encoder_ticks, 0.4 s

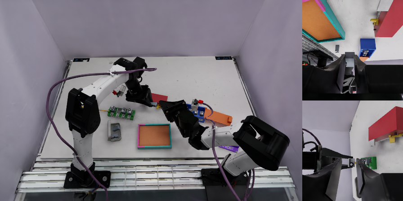R joints 49 83 22 52 30 83, 301 -43 157, 94 32 -15, -7 -25 -97, 29. L joints -31 116 105 -75 15 -107, 316 24 143, -8 -25 -97, 97 -26 -1, 19. Camera -172 7 881, 56 1 -83, -2 -100 -2
2603,2994,2295,2639,2385,2989,29,1696,3370,3242,1193,2216,831,19

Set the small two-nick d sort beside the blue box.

2603,2997,2295,2639,2385,2987,29,1696,3364,3241,1194,2215,833,0
